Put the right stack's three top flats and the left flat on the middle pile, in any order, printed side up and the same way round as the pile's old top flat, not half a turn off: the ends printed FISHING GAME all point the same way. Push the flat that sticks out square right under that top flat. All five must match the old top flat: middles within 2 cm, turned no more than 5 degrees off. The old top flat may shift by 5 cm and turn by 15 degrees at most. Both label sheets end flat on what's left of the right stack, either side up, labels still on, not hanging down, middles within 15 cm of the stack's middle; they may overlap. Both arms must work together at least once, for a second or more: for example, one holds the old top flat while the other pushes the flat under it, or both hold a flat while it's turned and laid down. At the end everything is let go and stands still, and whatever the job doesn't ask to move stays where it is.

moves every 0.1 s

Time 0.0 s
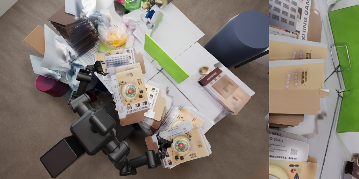C579 R569817214534558574590502457107e473803149 L431818372577558527532501405106e363809284

R489500502501497500500 L510501503498500500500
R478500504503495500500 L521502506495501501500
R460505507505492499493 L538509512492502501494
R447509509507489499493 L550517516489503501494
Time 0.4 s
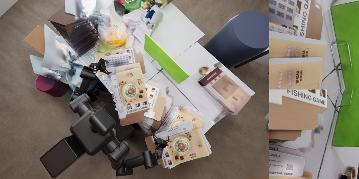C579 R557818217527552581594503467103e464802148 L442821376577561520531493405104e368809294

R441518509508487500491 L555524515488503501492
R441523509507487500494e455478485 L554528515489503501495
R441527508507488501493e462473480 L554530515488503501494
R440529507506487501495 L553530516488503501500
